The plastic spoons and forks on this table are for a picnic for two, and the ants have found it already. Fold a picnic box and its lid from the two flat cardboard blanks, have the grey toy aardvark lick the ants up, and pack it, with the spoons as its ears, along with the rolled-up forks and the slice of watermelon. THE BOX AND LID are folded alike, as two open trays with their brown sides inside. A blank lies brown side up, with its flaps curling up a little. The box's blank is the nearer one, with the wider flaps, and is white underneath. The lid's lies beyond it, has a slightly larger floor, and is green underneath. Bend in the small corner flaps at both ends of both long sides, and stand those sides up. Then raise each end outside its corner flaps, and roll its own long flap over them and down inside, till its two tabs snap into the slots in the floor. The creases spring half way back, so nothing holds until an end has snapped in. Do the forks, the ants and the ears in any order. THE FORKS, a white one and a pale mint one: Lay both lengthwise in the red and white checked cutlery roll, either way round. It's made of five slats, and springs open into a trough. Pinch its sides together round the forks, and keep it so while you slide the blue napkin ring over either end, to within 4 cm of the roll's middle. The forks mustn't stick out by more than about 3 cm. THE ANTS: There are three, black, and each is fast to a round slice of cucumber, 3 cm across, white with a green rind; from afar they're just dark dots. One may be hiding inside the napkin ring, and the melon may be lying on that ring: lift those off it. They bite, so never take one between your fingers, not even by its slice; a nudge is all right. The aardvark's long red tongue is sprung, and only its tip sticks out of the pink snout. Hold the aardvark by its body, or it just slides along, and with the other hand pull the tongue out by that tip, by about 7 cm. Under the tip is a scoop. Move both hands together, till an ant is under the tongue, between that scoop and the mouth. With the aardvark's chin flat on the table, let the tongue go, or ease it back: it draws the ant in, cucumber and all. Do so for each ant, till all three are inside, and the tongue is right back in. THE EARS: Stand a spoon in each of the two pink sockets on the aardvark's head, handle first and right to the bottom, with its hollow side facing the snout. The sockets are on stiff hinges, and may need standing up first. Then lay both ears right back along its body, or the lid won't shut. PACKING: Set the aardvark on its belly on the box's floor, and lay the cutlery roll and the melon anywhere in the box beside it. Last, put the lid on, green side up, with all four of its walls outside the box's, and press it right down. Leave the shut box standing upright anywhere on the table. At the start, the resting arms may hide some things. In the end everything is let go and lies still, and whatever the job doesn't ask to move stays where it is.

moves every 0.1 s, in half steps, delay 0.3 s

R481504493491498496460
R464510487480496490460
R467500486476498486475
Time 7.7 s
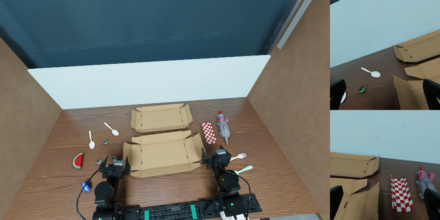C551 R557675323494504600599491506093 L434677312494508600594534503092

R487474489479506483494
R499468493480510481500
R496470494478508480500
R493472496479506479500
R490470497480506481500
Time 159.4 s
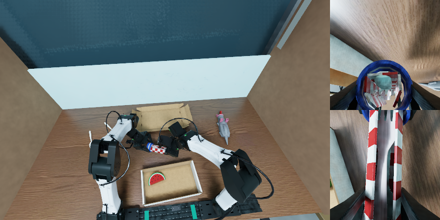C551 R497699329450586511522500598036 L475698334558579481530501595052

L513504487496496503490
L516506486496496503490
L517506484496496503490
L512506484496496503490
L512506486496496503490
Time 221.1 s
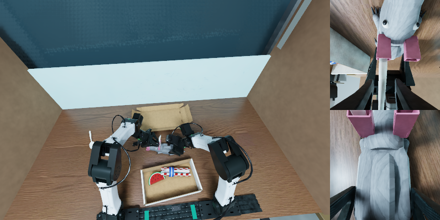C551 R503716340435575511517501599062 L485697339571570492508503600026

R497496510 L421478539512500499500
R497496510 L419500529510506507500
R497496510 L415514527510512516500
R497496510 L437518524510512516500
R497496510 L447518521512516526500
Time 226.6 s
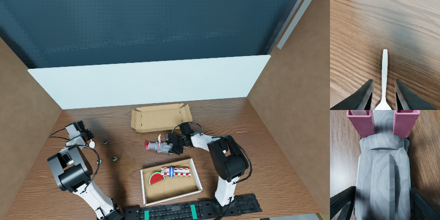C551 R502716342436576512517499598062 L363703362466570563587499549026

R503504490 L502524501496506498500
R503504490 L502524501496504500500
R503504490 L500524500494504499500
R504504491 L499524497494504499500
R504504491 L496524498
R504504493 L498524499
R503504490 L498522499
R503504490 L498522499
R503504490 L498522499
R503504490 L498522499
R503504490 L498522499
R503502495 L498522499
R503500495 L498516499
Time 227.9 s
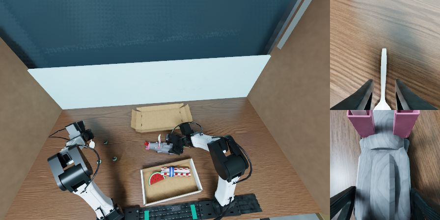C551 R502716341436576512517500598062 L364704362467570563588499548026

R502500496 L497506501
R501500494 L498498504
R500500496 L498496504
R502500496 L498496504
R502500496 L498496504
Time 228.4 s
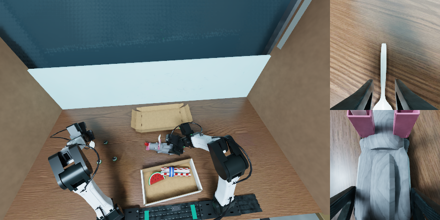C551 R503716341436576512517500598062 L364707362468572561588500547026

R502500496 L498496504
R502500496 L497496505
R502500496 L498496504
R502500496 L496496503
R500500496 L498494504
R500500496 L496494503
L496494503
L496494503
R506508492 L485506522505500503500
R507516486496500498490 L472518539509500504500
R507516486 L470542543509500504500
R506516487495500497490 L475560537
R506516487495500497490 L491568513500500500500
R506516487495500497490 L501562498497500496500
R506516487495500497490 L504540493
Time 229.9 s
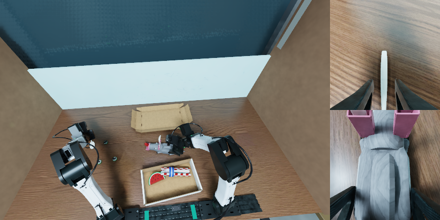C551 R503716341435575512517499598062 L361713367467570564589500546026

R506516487495500497490 L506524492
R506516487495500497490 L505520489
R505514489496500496490 L506520487
R505514489496502496490 L506520487
R507514490496502496490 L508520488496500498474
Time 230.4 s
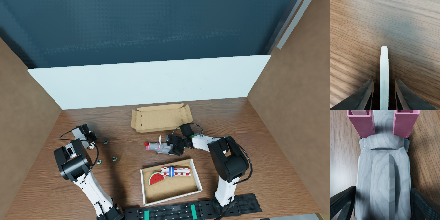C551 R503716340434574512517499598062 L360720368468570564589499546026

R506514492496502496490 L506520487496500498474
R505514494496502496490 L508522488496500498492
R505514494496502496490 L506522487496500498492
R505514494496502496490 L506522487496498496492
R505514494496502496490 L507522486
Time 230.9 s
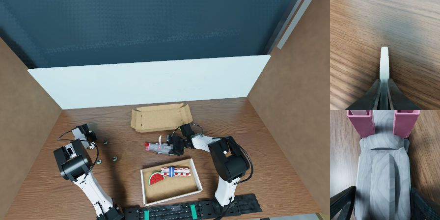C551 R503716340434574512517499598062 L360720368468570564589500545009

R505514494496502496490 L509522487
R504512496496502496490 L507522486
R503510499 L507522486
R502508501 L506506487
R502506501 L505492489496498498492
R501506503 L504482491
R501506503 L504472493
R500504504 L503466495500498500492
R500504504 L499466497
R500504504 L499460497
R501502507499502497490 L499456497
R499502506 L499452497504498502492
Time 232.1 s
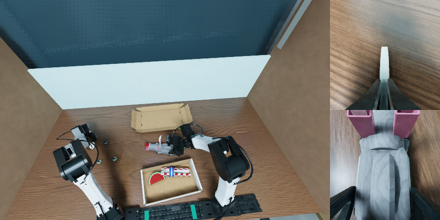C551 R503716340434574512517499598062 L361720367469572562589499546009

R498500508 L498446499
R498500508 L496448503
R500500509 L495448506506498505492
R500500509 L493450505506498505492
R498500508 L492450507508498506492
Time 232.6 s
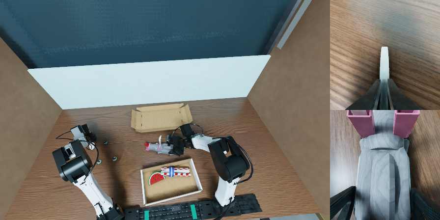C551 R503716340434574512517499599062 L362719366470574560589499546009

R498500508 L491450509508498506492
R500500509 L491450509508498506492
R500500509 L491450509508498506492
R498500508 L491450509508498506492
R498500508 L491450509508498506492
R498500508 L490454511508498506492
R500500509 L492468507507500504492
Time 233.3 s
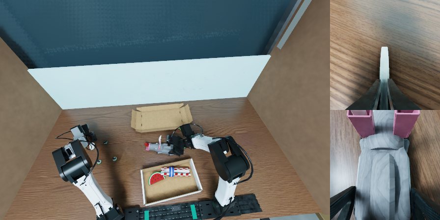C551 R503716340434574512517499599062 L362719365471575560589499546009

R498500508 L496488503
R498500508
R498500508
R498500508
R498500508
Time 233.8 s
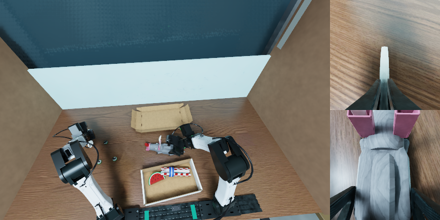C551 R503716340434575512517500598062 L361713367469572562589499546009

R498500508
R498500508
R499500511
R498500508
R498500508
R498500508
R499502506
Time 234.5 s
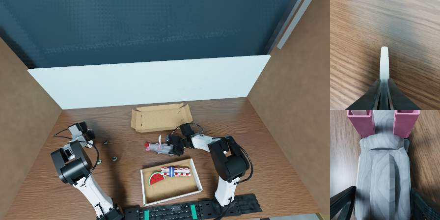C551 R503716340435575511518501598062 L361713367469572563589499545009

R498502508
R499502506
R499502506 L519500476498498499492
R499502506 L537498452495498497492
R499502506 L555498429493500496492
R499502506 L547500441493498496492
R499502506 L546494443495488497492
R499502506 L551490438495478497492
R499502506 L545490440494474499492
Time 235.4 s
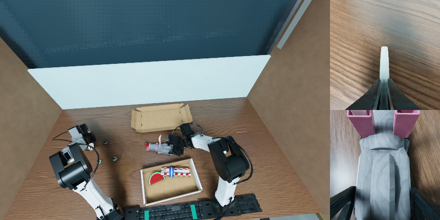C551 R503716340435575511518501598062 L366710359469572562589499545009

R499502506 L546482443496464500492
R499502506 L546484434494454499492
R499502506 L550486422492444498492
R499502506 L544482419493440501492
R499502506 L543480418494436504492
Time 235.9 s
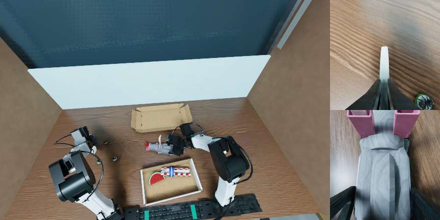C551 R503716340435575511518501598062 L374704351463572559583498555009

R499502506 L541480418494434504492
R499502506 L544470437500432504492
R499502506 L548458457505432507492
R499502506 L554468480504432511492
R499502506 L555474501506430514492
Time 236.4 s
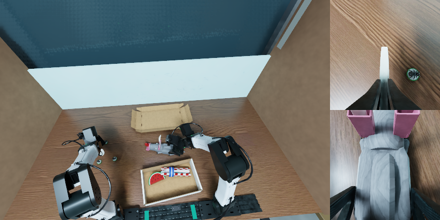C551 R503716340435575511518501598062 L386697339448575541563501578009

R499502506 L558484513508430515492
R499502506 L562496515508428515492
R499502506 L557490519512438508492
R499502506 L554488522517446502492
R499502506 L546494516512460486492
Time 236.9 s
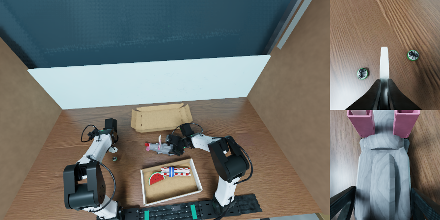C551 R503716340435575511518501598062 L404693335437577510529511595009

R499502506 L544504511508472470492
R499502506 L551514510501482458492
R499502506 L560518505494490453492
R499502506 L562522506492494449492
R499502506 L563524504490494448492
